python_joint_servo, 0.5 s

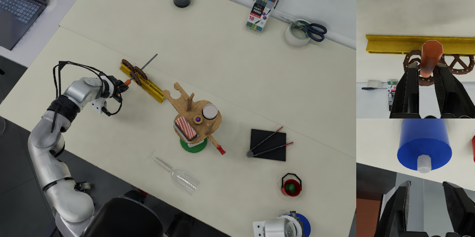R joints -83 -110 99 -31 -31 14 61, 224 -357 110, 29 -50 -82, 87 49 0, 35. L joints -73 71 -71 34 99 -39 22, 390 283 79, 58 -19 -79, 26 97 -4, 14. Camera 106 -58 940, 29 14 -95, 45 -89 0
right.servo_j([-1.447, -1.928, 1.733, -0.537, -0.543, 0.250, 1.068])
right.gripper.move(0.035)
left.servo_j([-1.282, 1.245, -1.247, 0.588, 1.733, -0.682, 0.382])
left.gripper.move(0.014)

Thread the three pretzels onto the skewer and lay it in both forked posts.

right.gripper.move(0.036)
left.servo_j([-1.289, 1.244, -1.252, 0.587, 1.720, -0.675, 0.394])
left.gripper.move(0.000)
